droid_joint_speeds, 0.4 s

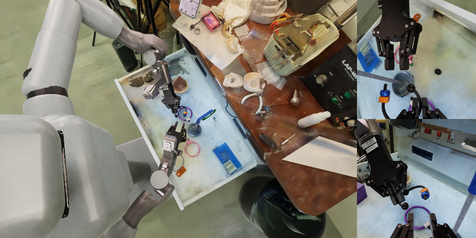R joints -23 8 -32 -106 -16 7 20, 310 108 120, 57 77 -29, 81 -59 4, 24. L joints -79 70 125 -94 -7 -41 -20, 311 184 101, 0 -79 -62, -78 39 -49, 5. Camera 244 -56 924, 8 23 -97, 94 -34 0

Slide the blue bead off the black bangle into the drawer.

[0.01, -0.05, 0.00, 0.24, 0.15, -0.51, -0.18, 0.66, 0.00, 0.00, 0.00, 0.00, 0.00, 0.00, 0.00, 1.00]
